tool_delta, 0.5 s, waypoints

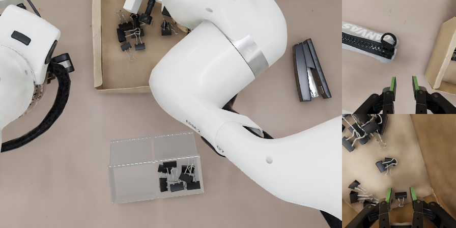R 68 788 187, 11 99 5, 33 -8 94, 35. L -201 672 80, -7 98 17, 94 1 34, 36. Camera 805, 1 100 3, 100 -1 0

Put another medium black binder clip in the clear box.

R500500501500500500465 L500500500500500500501
